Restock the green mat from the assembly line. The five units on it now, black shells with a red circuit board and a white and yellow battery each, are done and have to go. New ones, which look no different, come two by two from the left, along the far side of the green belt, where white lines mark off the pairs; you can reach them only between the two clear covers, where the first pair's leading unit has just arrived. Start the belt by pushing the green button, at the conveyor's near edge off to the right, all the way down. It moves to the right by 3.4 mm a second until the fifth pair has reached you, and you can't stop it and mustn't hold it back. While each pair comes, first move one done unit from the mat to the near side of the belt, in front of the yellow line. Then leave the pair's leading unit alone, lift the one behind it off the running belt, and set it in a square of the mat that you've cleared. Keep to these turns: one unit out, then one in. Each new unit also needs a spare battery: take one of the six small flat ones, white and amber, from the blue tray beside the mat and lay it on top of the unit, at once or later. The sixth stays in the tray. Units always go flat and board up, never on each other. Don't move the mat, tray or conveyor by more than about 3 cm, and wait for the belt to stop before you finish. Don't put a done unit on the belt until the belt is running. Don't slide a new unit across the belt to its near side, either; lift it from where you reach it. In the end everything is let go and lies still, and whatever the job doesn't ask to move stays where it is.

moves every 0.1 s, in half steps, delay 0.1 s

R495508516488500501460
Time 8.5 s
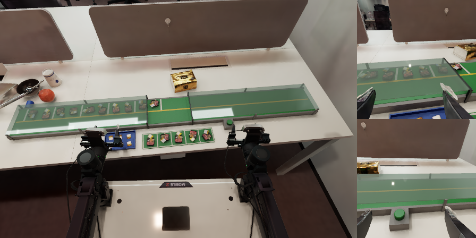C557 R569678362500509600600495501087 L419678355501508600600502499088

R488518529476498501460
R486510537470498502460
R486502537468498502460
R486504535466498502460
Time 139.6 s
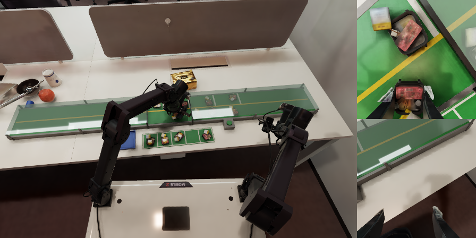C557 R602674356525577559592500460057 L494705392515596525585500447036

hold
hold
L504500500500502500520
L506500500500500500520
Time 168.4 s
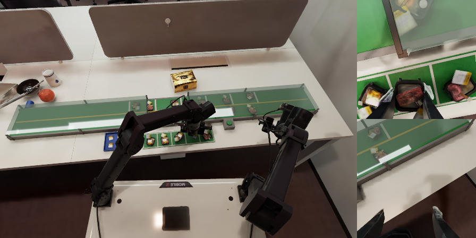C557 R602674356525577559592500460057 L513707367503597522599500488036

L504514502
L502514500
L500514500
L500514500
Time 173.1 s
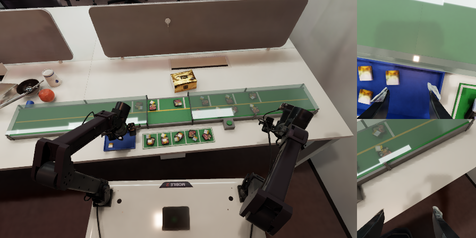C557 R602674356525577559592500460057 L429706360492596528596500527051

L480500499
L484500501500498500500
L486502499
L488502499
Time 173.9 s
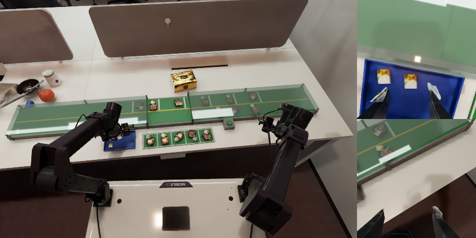C557 R602674356525577559592500460057 L423706360491596528596500529051

hold
hold
hold
hold
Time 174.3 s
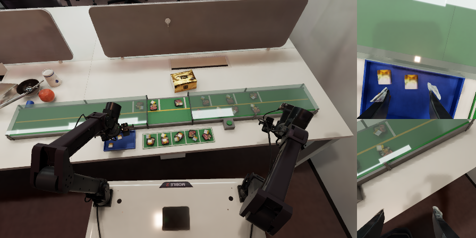C557 R602674356525577559592500460057 L423706360492596528596500529051

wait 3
L500512502500498500482
L500520506500498500482
L498522506500498500489
L498520506
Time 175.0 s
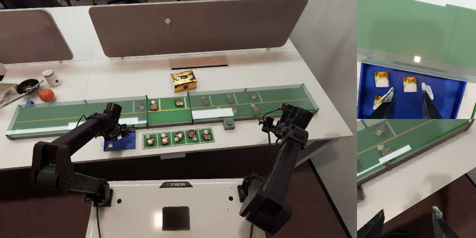C557 R602674356525577559592500460057 L423708360492596528596500529034

L500512504
L500512504
L500514502
L500518500
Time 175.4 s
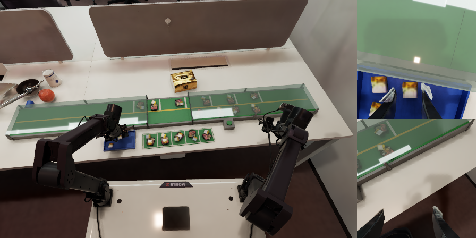C557 R602674356525577559592500460057 L423710361492595528596500529033

L500516500
L500510502
L500504502
hold
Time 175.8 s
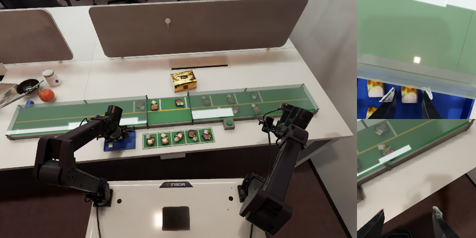C557 R602674356525577559592500460057 L423712361492595528596500529033

hold
L500502500500500500466
L500502500500500500466
L500502498500500500480
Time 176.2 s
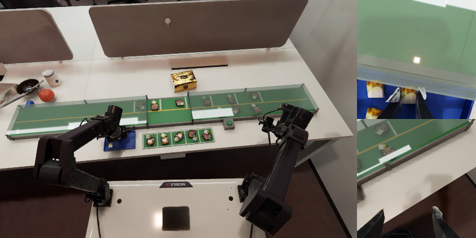C557 R602674356525577559592500460057 L423713361492595529596499529018

L500502500500500500482
L500502500500500500482
L500502498500500500482
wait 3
L502486500
L502472500
L522460499
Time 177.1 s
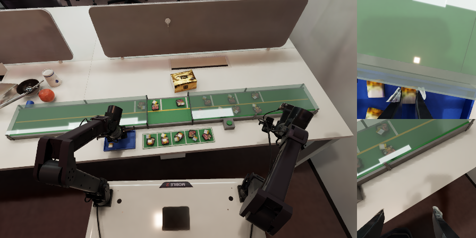C557 R602674356525577559592500460057 L423712361492596528596500529018

L544452504
L560464503
L564478503
L566490503
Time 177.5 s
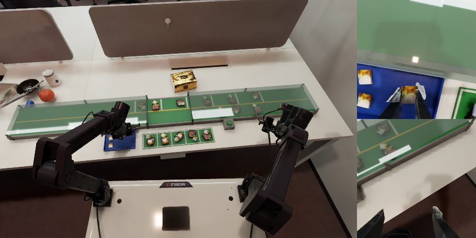C557 R602674356525577559592500460057 L434706362493596528596499528018

L566492505
L568492506
L568492506
L566492507
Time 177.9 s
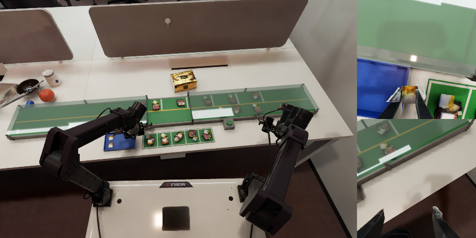C557 R602674356525577559592500460057 L448706363492596528596500528018

L566492507500496500490
L566490505
L568490506
L568492506
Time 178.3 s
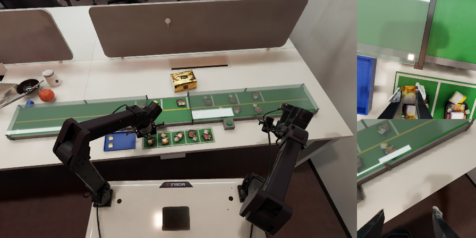C557 R602674356525577559592500460057 L460705364493596527596499528018

L566492505
L564490505
L566490505
L566492505
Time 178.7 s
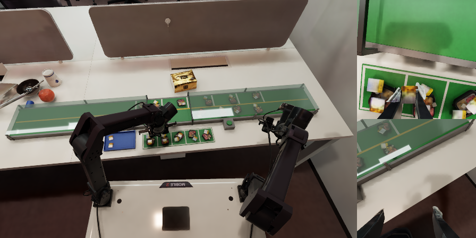C557 R602674356525577559592500460057 L475705365493596527596499528018

L566492505
L566490505502496500490
L566490503
L566490503
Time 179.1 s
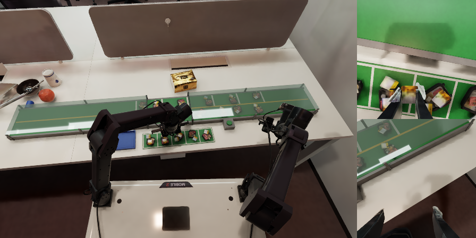C557 R602674356525577559592500460057 L487705366493596527596499529018

L564490503
L564490505
L560490503
L536490502
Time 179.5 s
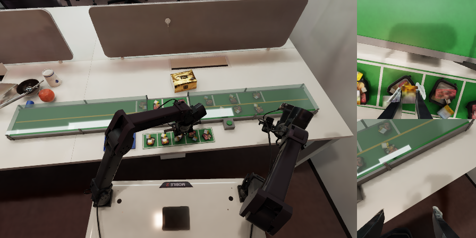C557 R602674356525577559592500460057 L501705367493596527596498529018

L528492501
L530492504
L532494502
L526498499
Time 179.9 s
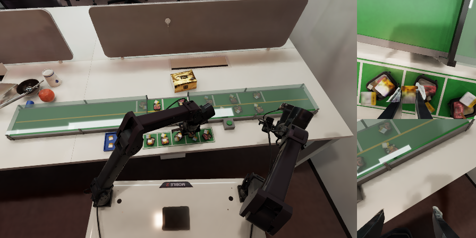C557 R602674356525577559592500460057 L509705367493596527595499530018

L518500501
L512500503
L510498503
L506494502
